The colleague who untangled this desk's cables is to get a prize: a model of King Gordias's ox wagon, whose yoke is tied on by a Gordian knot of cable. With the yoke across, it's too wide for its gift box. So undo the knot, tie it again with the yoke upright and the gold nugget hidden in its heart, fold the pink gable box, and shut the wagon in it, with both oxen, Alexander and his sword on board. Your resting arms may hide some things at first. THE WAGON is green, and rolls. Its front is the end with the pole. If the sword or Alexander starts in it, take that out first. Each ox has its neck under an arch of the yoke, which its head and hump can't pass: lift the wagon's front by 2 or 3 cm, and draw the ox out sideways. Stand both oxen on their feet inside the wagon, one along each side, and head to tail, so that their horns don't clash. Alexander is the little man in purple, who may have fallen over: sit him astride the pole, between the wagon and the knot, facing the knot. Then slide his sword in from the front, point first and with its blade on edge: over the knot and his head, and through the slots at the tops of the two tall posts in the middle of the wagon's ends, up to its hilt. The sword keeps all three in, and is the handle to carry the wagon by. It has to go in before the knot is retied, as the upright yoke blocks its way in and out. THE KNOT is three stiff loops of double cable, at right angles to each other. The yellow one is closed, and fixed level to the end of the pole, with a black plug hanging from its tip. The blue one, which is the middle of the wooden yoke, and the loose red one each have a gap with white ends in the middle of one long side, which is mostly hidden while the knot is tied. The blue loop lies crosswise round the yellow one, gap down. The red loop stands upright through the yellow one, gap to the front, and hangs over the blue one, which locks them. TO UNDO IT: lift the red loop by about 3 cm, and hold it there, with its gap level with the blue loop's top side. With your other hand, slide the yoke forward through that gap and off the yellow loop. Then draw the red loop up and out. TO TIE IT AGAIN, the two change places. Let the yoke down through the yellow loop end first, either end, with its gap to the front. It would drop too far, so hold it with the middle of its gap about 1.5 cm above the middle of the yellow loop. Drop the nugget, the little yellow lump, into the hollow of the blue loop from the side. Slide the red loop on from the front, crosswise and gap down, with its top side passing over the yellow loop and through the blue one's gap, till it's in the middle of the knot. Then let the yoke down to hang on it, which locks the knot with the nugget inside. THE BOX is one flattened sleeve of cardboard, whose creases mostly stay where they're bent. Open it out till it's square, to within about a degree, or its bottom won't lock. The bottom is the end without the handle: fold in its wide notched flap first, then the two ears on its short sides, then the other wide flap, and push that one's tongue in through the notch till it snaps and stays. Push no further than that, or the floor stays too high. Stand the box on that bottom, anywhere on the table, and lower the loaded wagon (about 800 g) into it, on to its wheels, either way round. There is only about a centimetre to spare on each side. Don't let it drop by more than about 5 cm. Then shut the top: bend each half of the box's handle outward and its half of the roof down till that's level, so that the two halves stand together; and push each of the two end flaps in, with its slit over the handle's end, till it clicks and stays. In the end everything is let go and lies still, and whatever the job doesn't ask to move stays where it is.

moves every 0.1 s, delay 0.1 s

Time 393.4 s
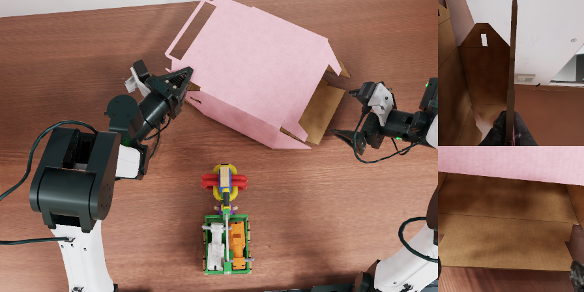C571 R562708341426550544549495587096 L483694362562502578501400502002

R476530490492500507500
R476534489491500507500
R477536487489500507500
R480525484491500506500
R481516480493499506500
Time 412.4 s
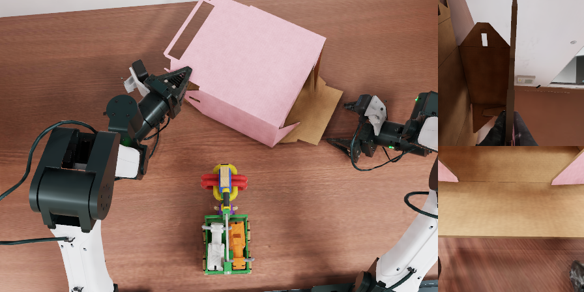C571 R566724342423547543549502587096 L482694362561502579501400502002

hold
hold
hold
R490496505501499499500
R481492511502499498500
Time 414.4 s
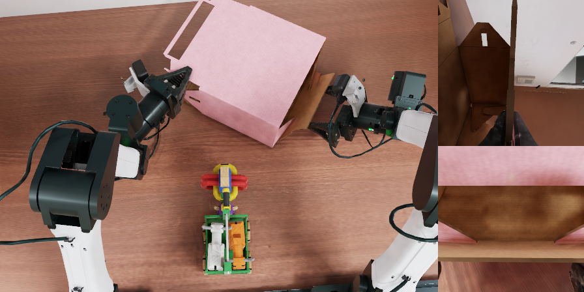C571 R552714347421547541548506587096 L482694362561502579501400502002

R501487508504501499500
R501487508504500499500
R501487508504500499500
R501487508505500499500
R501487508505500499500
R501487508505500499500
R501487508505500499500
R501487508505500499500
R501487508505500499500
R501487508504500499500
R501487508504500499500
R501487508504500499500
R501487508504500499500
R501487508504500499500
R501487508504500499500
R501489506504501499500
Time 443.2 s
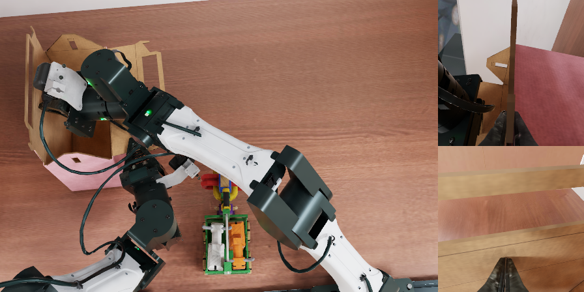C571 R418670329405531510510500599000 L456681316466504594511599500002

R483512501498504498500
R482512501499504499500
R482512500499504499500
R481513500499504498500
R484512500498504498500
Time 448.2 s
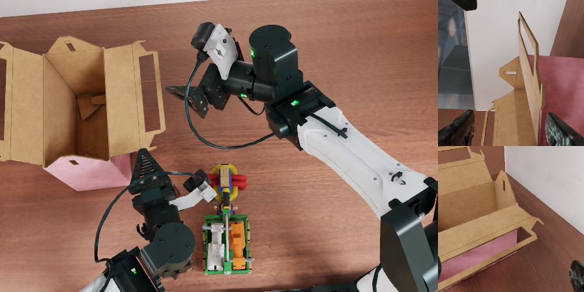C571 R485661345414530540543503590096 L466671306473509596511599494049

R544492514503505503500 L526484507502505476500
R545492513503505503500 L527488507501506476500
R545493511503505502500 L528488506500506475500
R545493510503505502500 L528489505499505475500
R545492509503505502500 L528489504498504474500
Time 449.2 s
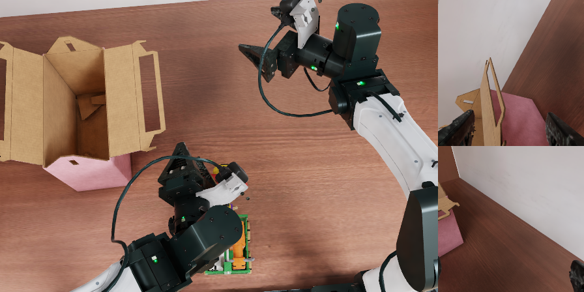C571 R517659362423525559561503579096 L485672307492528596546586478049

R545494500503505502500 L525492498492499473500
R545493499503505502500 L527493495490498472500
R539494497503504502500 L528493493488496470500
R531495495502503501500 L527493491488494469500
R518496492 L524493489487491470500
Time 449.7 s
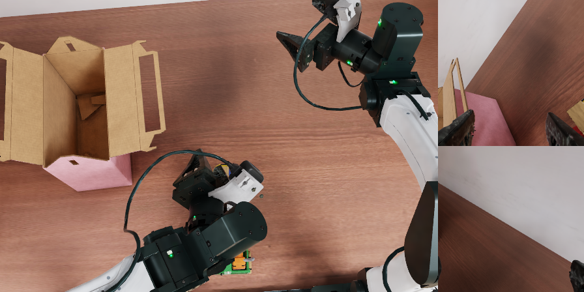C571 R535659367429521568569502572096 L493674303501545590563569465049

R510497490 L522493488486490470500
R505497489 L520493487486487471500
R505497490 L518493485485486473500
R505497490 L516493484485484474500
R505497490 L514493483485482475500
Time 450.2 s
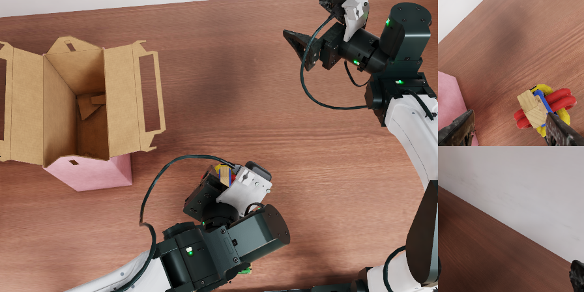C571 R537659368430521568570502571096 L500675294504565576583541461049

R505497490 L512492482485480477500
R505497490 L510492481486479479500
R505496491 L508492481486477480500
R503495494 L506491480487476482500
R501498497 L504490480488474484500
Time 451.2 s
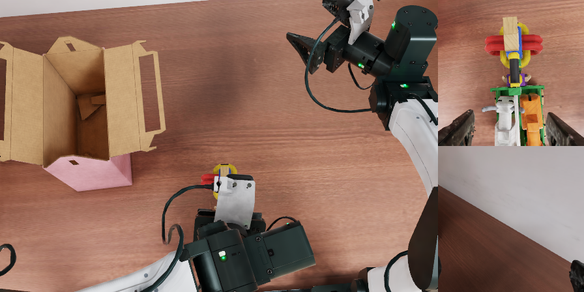C571 R538657365429520568569502572096 L501674278497586551600507495049

R501501499 L500511500500495499500
L500510501501496499500
L500510502501497499500
L500510502501497500500
L499509502501497500500
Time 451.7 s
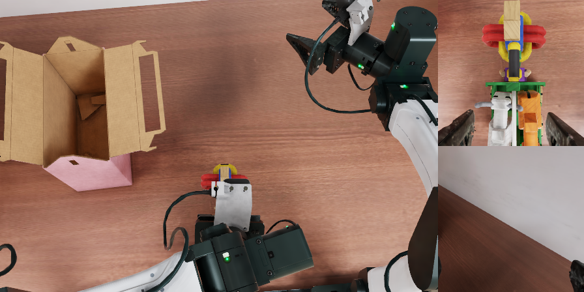C571 R538658365429521568569502572096 L501679277496587549600505499049

L500507502501497500500
L500505502
L500502503
L500502503
L500502503
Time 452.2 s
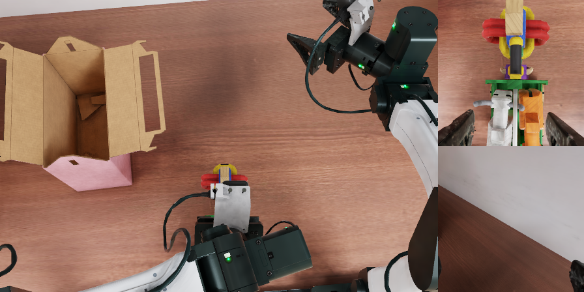C571 R538658365429520568569502572096 L501681277495588548600505500049

L500501504
L501501504
L501501504
L501501504
L501501504
L501501504
L500500503
L499500503
L499499503
L499499503
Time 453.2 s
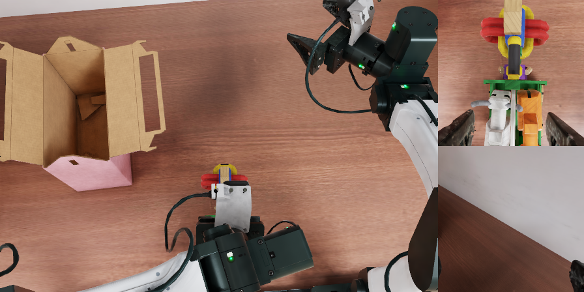C571 R538658365429520568569502572096 L502681277495588548600505501049

L500506502502499498474
L501512502502499496474
L498510501502499497488
L497507501
L498504501502500497500
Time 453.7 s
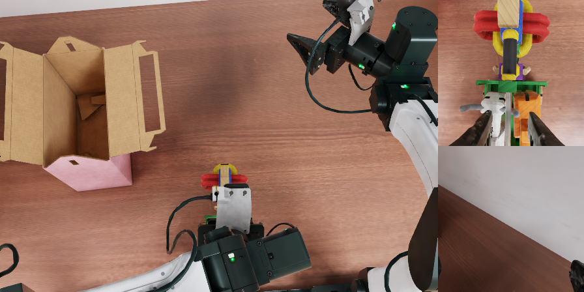C571 R538658365429520568569502572096 L502686277497587548600503502024

L498505501501500497500
L498501501
L498501501
L499501501
L498503501
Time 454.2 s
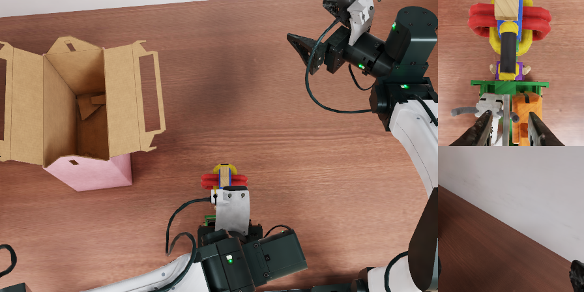C571 R538658365429520568569502572096 L502690277498587549600502502024

L498504501
L498503501
L498500501
L499497501
L499496501
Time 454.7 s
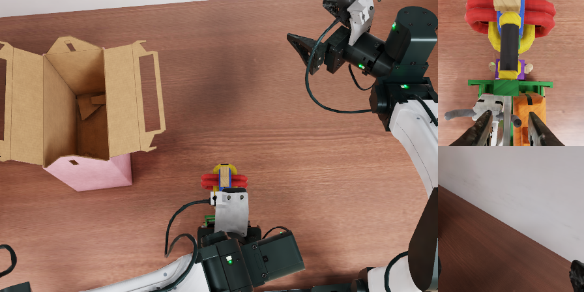C571 R538658365429520568569502572096 L502692277498587549600501502024

L499497501
L499496501
L499496501
L499496501
L499496501
L499496501
L499496501
L499497501
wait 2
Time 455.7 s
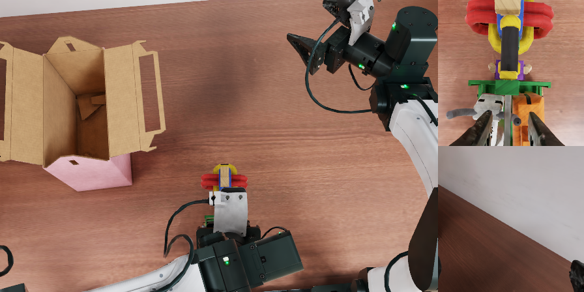C571 R538658365429520568569502572096 L502691277499587549600500502024

hold
hold
L499501500500500500488
L498502500500500500488
L499501500500500500482
L499501500500500501487
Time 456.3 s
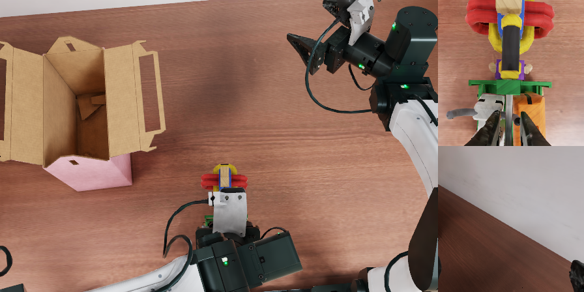C571 R538658365429520568569502572096 L502691277500587550600499502003

L499502499
L499502499
L499502499
L499502500
L499502499
L499492500
L499482501
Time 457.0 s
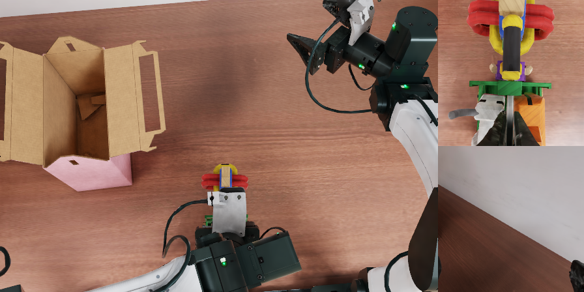C571 R538658365429520568569502572096 L502691277500587550600499502003

L502471503
L505462506
L510454511504500495497
L511449515507499494497
L510459515507499494497
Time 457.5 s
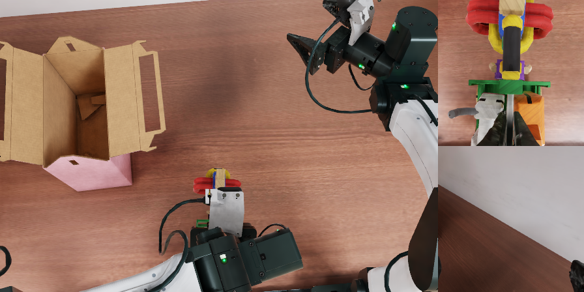C571 R538658365429520568569502572096 L499685275495590544600505501003

L510469513507499495497
L507478512506499496497
L506479511506499497497
L506479511506499497497
L506479511506499497497
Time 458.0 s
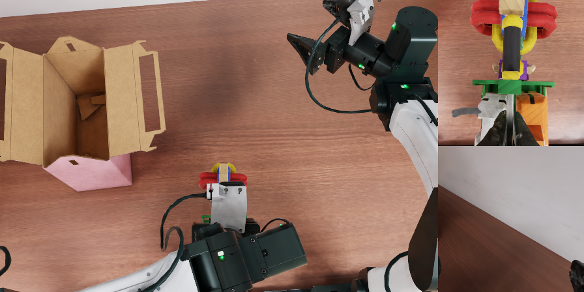C571 R538658365429520568569502572096 L501681276497590545600503500003

L507479511506499496497
L507478511507499496497
L507478511507499496497
L507478511507499495497
L507478511507499495497
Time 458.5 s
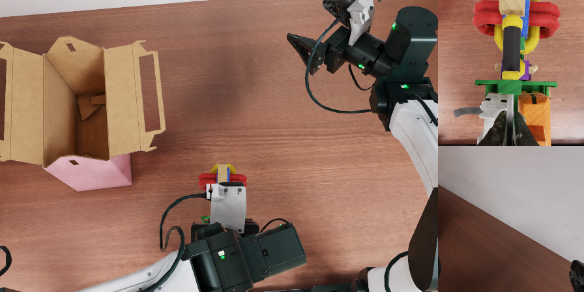C571 R538658365429520568569502572096 L500682276496590544600504500003

L507478511507499496497
L507478511507499496497
L500500500500500500497
hold
hold
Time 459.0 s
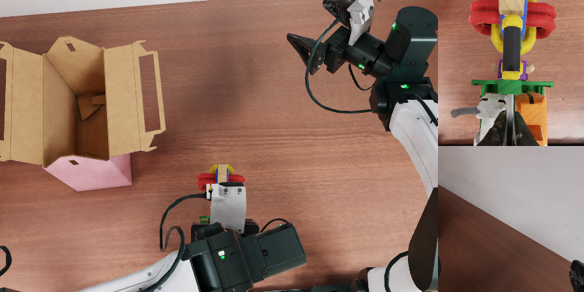C571 R538658365429520568569502572096 L500682275496590543600505500003

L503494504
L503491506504500499497
L502491506504500499497
L503491506504499499497
L503491506504499499497
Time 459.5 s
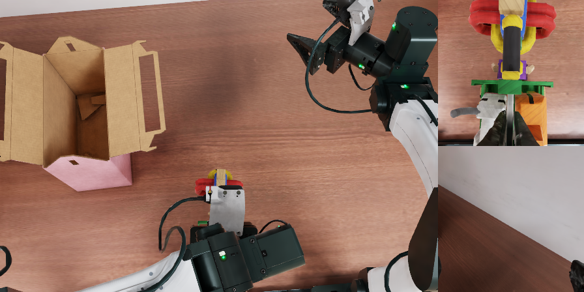C571 R538658365429520568569502572096 L499684274495591541600505500003

L503491506504499499497
L503491507504499499497
L503491507504499499497
L503491506504499498497
L503490506504499498497
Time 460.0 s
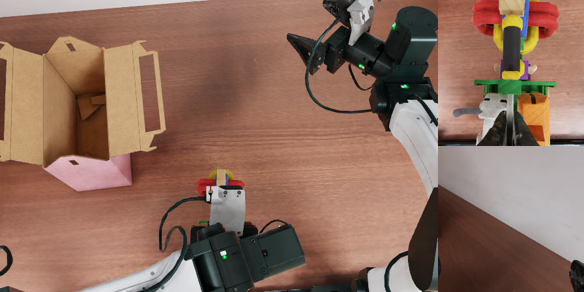C571 R538658365429520568569502572096 L499684274495591541600506500003

L503490506504500498497
L502490506504499498497
L502490506504499498497
L503490506504499498497
L503490506504500498497
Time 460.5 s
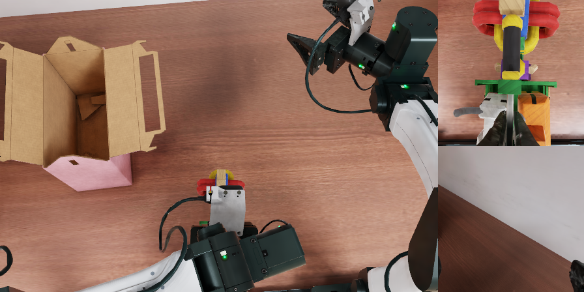C571 R538658365429520568569502572096 L499684274495591541600506500003

L502490506504499498497
L502490506504499498497
L502490506504499498497
L503490506504499498497
L503490506504499498497
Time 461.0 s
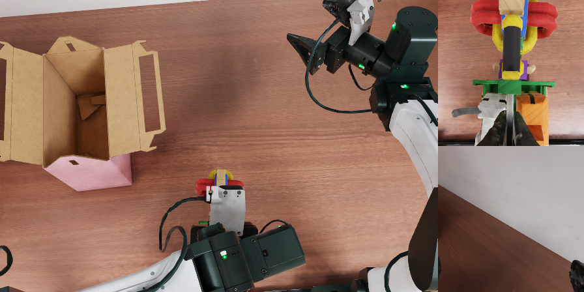C571 R538658365429520568569502572096 L499684274495591541600506500003

L503490506504500498497
L503491505504500498497
L503491505504500498497
L503491505503500498497
L503491505503499498497
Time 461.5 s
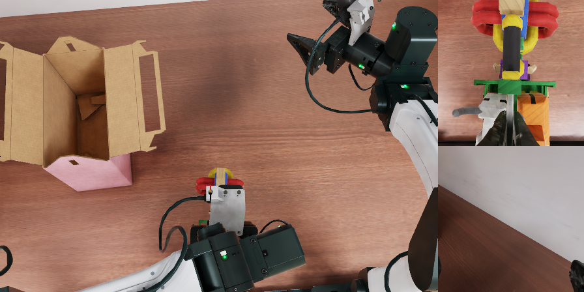C571 R538658365429520568569502572096 L499684274495591542600506500003

L503491505503500498497
L503491505503500498497
L503491505503500498497
L503491505503500498497
L503491505503500498497
L503491504503500498497
L503492504503500498497
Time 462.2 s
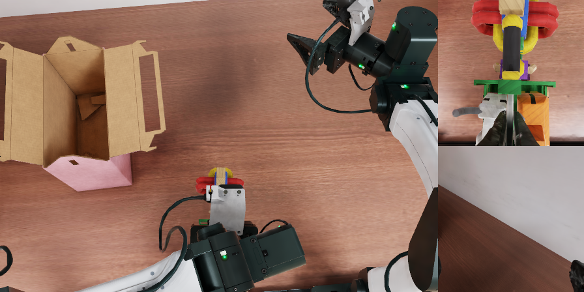C571 R538658365429520568569502572096 L499683275495590543600506500003

L502494503
L501496501
L502496501
L502496501
L502496501
L502496501
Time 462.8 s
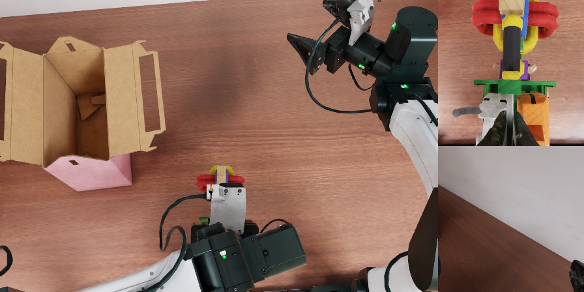C571 R538658365429520568569502572096 L499683275495590543600506500003

L502496501
L501496501
L501497501
L501497500
L501498500
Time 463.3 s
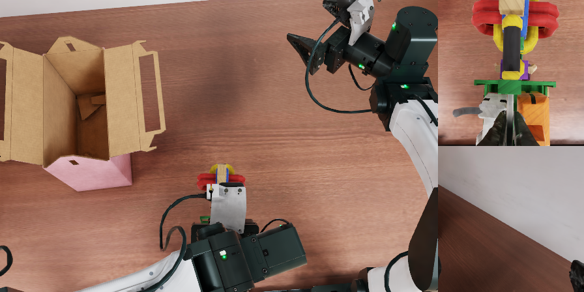C571 R538658365429520568569502572096 L500682276495590544600505500003

L501498500
L501498500
L501498500
L500498500
hold
L501498500
hold
L501498500
L502490502
L504482504
L506471506501503498497
L506468508502506499497
L506467509503508499497
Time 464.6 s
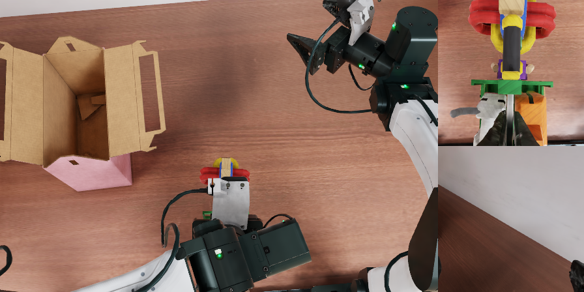C571 R538658365429520568569502572096 L502673277501589546600500498003

L506466509503510500497
L504465510504511501497
L504464512504512501497
L503465514504513501497
L503466515504514502497
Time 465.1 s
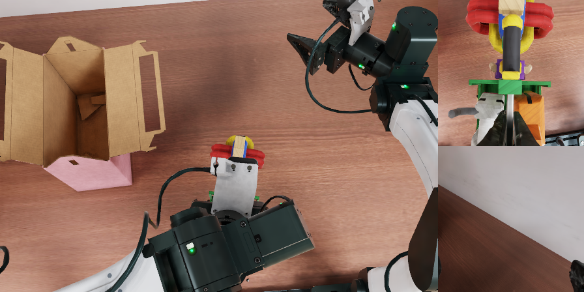C571 R538658365429520568569502572096 L504657281510586550599497486003

L503467515503515502497
L504468514503516502497
L502469515503516502497
L501470516503515502497
L498473520503512501497
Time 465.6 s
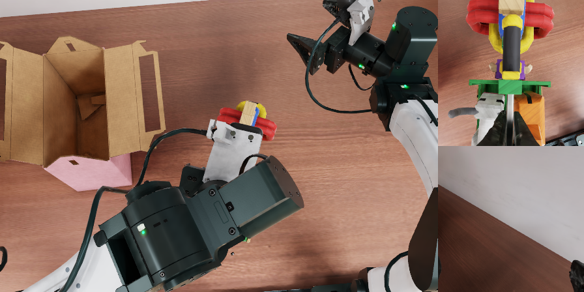C571 R538658365429520568569502572096 L503641288518582555596497472003

L497475523503510500497
L494479526503508500497
L492480527503507500497
L488484527503505500497
L485487526502504499497
